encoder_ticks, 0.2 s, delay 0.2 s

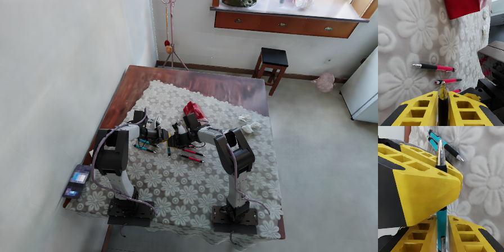R joints 31 111 65 -14 -45 27, 300 92 77, -7 79 -61, 25 -57 -78, 9. L joints 0 100 51 -18 50 -18, 344 105 79, 26 -76 -59, 0 -61 79, 10. Camera -190 -15 968, 57 1 -82, 6 -100 3
2403,3308,2788,1884,1535,2355,9,2051,3182,2627,1844,2622,1841,10

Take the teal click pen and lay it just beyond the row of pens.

2405,3307,2790,1878,1541,2352,36,2051,3180,2630,1842,2614,1846,0
